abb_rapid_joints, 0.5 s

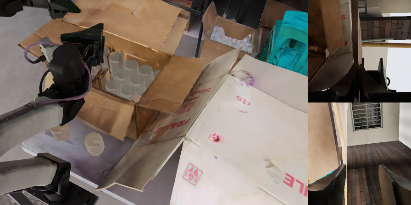R joints 3 57 27 36 -24 -83, 357 -172 386, 88 47 9, -4 -11 99, 44. L joints -13 107 77 21 53 -78, 437 -32 368, 41 -91 -9, -4 -12 99, 3. Camera -136 -588 870, 56 27 -78, 45 -89 1
T_ROB_R: MoveAbsJ [3.0,56.8,26.5,36.0,-24.5,-83.3], vmax, fine, tool0;
T_ROB_R: g_MoveTo 43.9;
T_ROB_L: MoveAbsJ [-13.3,106.6,76.8,21.3,52.5,-78.5], vmax, fine, tool0;
T_ROB_L: g_MoveTo 2.8;

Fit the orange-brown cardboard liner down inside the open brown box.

T_ROB_R: MoveAbsJ [4.8,50.3,39.6,9.1,-14.5,-67.1], vmax, fine, tool0;
T_ROB_R: g_MoveTo 65.6;
T_ROB_L: MoveAbsJ [-13.3,106.6,76.8,21.3,52.5,-78.2], vmax, fine, tool0;
T_ROB_L: g_MoveTo 0.0;
